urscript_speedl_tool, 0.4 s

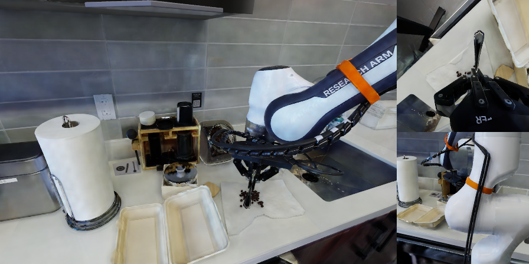R 176 409 450, 1 100 -1, -94 1 35, 7. Camera 550, 1 46 89, 100 -3 0

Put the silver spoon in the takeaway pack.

speedl(in_tool([0.066, 0.088, -0.006, 0.07, -0.04, -0.39]), a=5)
rq_move(255)
